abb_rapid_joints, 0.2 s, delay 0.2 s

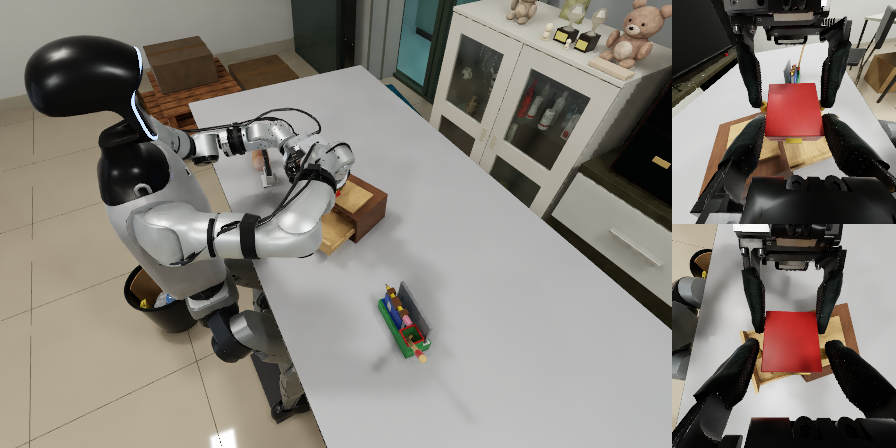R joints -77 -44 67 6 37 40 57, 321 0 163, 6 55 -83, 98 11 14, 68. L joints -32 36 -24 13 -23 6 -64, 318 25 152, 15 -95 -26, -98 -11 -15, 56. Camera 63 -555 719, 31 59 -74, 89 -46 0
T_ROB_R: MoveAbsJ [-77.2,-44.3,67.2,6.3,37.1,39.6,57.1], vmax, fine, tool0;
T_ROB_R: g_MoveTo 68.2;
T_ROB_L: MoveAbsJ [-32.0,35.5,-24.0,13.4,-23.2,5.9,-63.7], vmax, fine, tool0;
T_ROB_L: g_MoveTo 56.0;

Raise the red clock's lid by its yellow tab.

T_ROB_R: MoveAbsJ [-73.7,-52.1,60.0,-4.3,44.4,47.2,45.7], vmax, fine, tool0;
T_ROB_R: g_MoveTo 57.7;
T_ROB_L: MoveAbsJ [-34.3,38.4,-21.2,15.3,-24.7,11.6,-61.6], vmax, fine, tool0;
T_ROB_L: g_MoveTo 15.1;
